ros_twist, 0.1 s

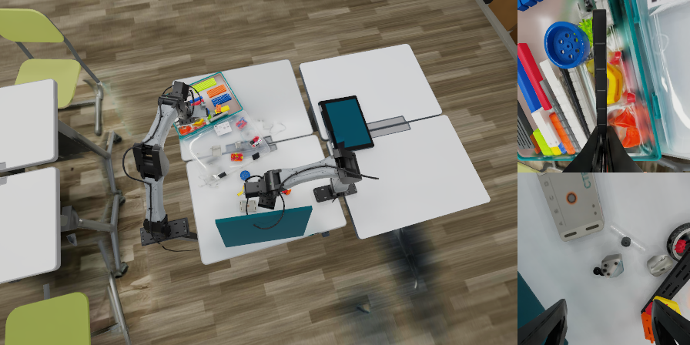R 27 -73 99, -3 4 -100, 91 -42 -4, 67. L 489 188 92, 26 -11 -96, -96 3 -26, 6. Camera -166 31 1160, 28 -9 -96, -23 -97 2

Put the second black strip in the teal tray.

right_twist: {linear: {x: 0.001, y: 0.000, z: 0.004}, angular: {x: 0.01, y: 0.04, z: 0.02}}
right_gripper: {position: 0.068}
left_twist: {linear: {x: -0.011, y: 0.001, z: -0.005}, angular: {x: 0.02, y: -0.02, z: 0.03}}
left_gripper: {position: 0.001}
